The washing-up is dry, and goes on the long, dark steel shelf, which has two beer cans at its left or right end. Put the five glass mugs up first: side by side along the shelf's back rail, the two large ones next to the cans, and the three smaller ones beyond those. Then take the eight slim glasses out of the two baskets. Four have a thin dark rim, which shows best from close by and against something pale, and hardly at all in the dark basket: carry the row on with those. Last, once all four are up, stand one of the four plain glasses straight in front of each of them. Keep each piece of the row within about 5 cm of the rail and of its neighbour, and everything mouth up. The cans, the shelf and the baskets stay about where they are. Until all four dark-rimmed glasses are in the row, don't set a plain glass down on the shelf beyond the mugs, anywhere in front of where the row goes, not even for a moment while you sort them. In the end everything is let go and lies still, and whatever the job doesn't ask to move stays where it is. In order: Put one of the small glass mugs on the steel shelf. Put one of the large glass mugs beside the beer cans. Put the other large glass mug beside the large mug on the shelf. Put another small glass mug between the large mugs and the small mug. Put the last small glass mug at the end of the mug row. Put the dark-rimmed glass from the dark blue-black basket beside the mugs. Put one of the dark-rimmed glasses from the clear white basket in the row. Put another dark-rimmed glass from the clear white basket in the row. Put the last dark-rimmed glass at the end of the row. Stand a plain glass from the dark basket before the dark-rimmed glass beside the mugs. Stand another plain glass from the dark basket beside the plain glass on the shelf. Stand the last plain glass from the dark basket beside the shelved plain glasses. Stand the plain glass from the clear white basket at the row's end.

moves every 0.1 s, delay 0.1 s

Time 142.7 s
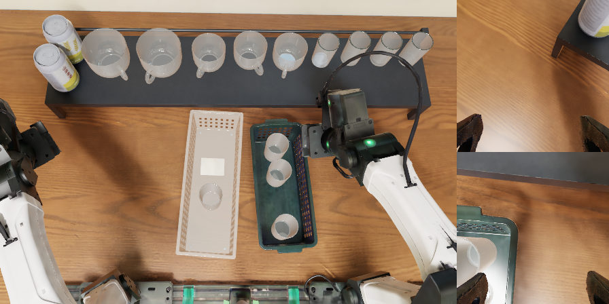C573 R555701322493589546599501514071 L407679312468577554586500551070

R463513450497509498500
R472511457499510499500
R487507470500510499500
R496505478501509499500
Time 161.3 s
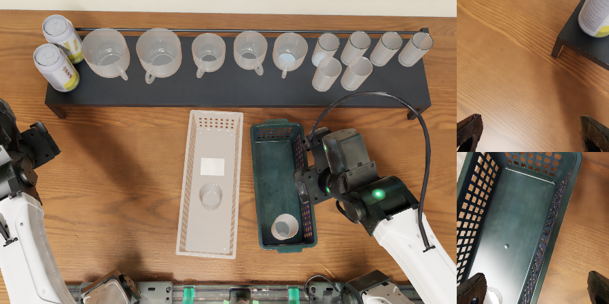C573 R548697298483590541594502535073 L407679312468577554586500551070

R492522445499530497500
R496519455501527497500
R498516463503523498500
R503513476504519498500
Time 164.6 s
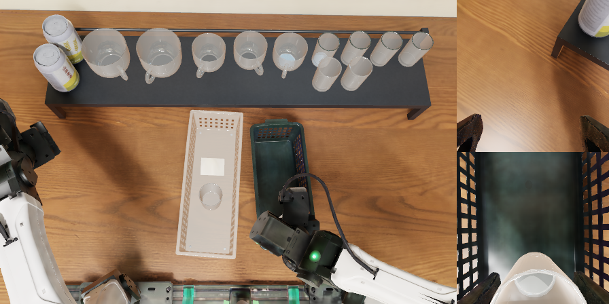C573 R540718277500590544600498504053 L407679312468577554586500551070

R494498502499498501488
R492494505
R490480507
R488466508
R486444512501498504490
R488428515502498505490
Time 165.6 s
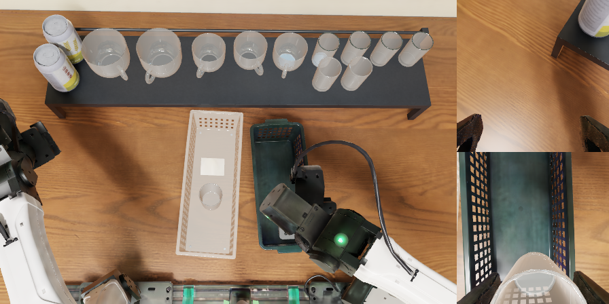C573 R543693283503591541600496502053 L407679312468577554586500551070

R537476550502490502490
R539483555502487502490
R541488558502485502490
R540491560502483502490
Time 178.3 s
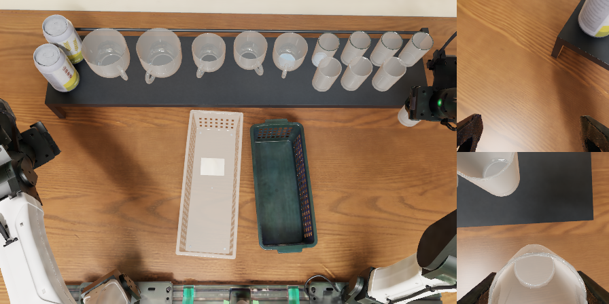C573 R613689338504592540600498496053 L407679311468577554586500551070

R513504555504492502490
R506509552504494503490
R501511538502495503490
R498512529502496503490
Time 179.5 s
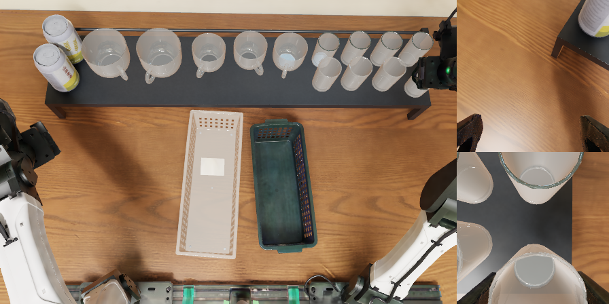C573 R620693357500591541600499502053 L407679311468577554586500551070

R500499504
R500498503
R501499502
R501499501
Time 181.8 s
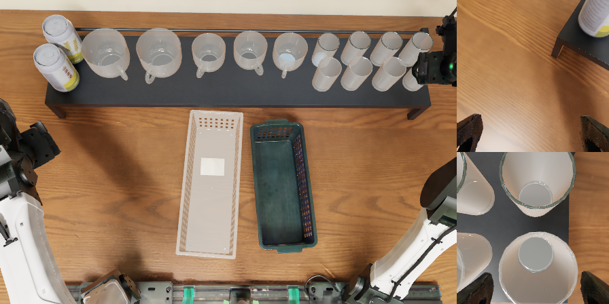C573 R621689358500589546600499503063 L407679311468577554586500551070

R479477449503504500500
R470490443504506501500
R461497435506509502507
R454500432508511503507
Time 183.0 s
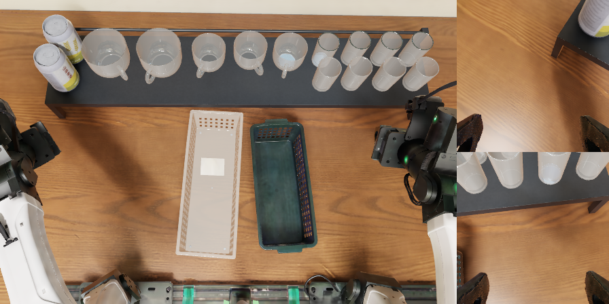C573 R589676315507575566599500489069 L407679311468577554586500551070

R503514487496505500500
R503514487496504500500
R503513488496504500500
R503512488496504500500
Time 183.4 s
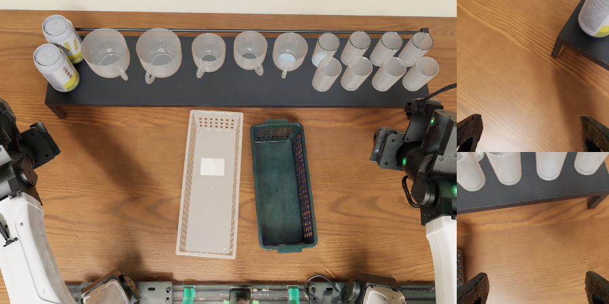C573 R588677314508575565599500487069 L407679311468577554586500551070

R503509491497503500500
R502506495
R501503497
R501502498
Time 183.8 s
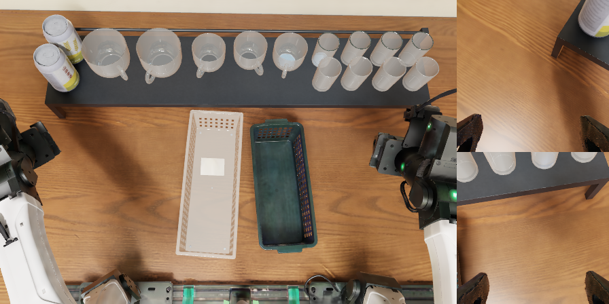C573 R589679311510577563599500484069 L407679311468577554586500551070

hold
hold
hold
hold
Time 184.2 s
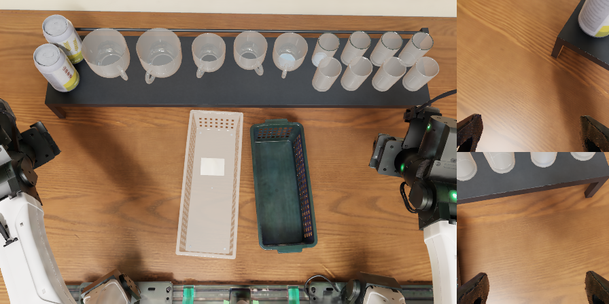C573 R589680311510577562599500484069 L407679311468577554586500551070

hold
hold
hold
hold
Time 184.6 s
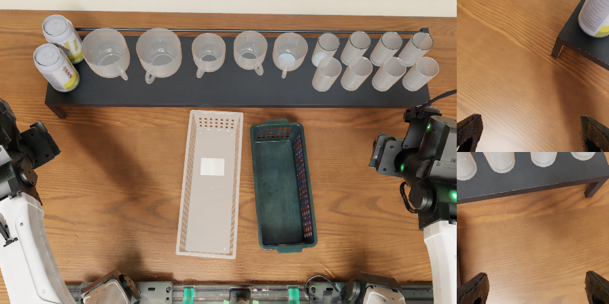C573 R589680311510577562599500484069 L407679311468577554586500551070

hold
hold
hold
hold
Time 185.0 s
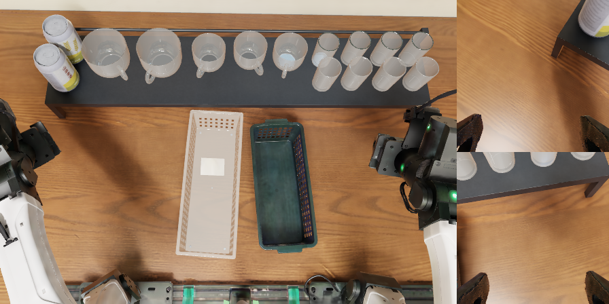C573 R589680311510577562599500484069 L407679311468577554586500551070

hold
hold
hold
hold
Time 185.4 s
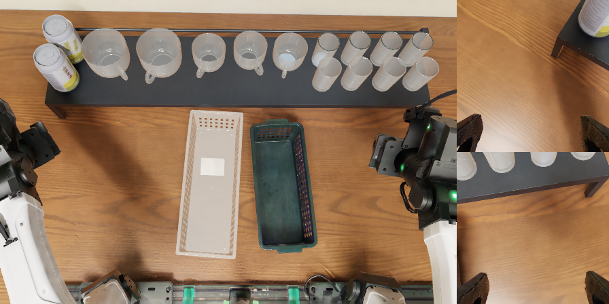C573 R589680311510577562599500484069 L407679311468577554586500551070

done
